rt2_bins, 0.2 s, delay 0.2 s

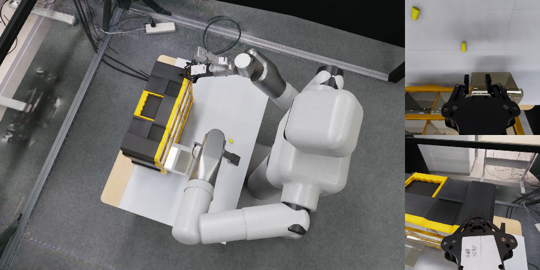R 507 -195 325, 91 26 -31, 27 -96 1, 0. L 327 44 114, 12 -3 -99, -2 100 -3, 31. Camera 234 328 1438, 9 -27 -96, -95 -33 0

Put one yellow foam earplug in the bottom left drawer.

0 128 128 128 128 128 128 255 126 121 118 127 130 129 139
